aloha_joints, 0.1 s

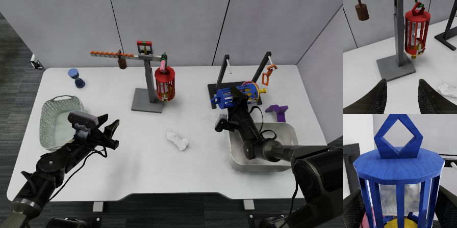R joints 15 103 -32 8 -53 -95, 428 -209 153, 96 16 -22, 22 2 97, 71. L joints -8 57 -30 -74 18 86, 295 192 244, 78 -42 -46, -47 -88 0, 33. Camera -1 11 857, 46 0 -89, -1 -100 0
[-0.146, 0.990, -0.521, -1.298, 0.311, 1.495, 0.33, 0.269, 1.799, -0.566, 0.147, -0.933, -1.653, 0.71]

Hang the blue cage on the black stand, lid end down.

[-0.146, 0.990, -0.521, -1.298, 0.311, 1.495, 0.34, 0.285, 1.897, -0.637, 0.150, -1.067, -1.632, 0.31]
